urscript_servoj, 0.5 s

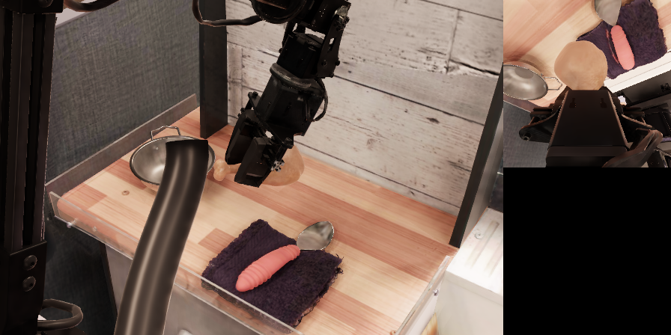R joints 0 18 12 13 84 30, 279 37 95, -38 23 -90, -57 -82 3, 25. Camera -101 -259 453, 64 48 -60, 61 -80 0
servoj([0.0028, 0.3147, 0.2122, 0.2231, 1.4628, 0.5296])
rq_move(129)

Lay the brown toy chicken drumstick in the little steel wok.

servoj([0.1522, 0.3764, 0.1086, 0.3500, 1.5516, 0.6595])
rq_move(160)
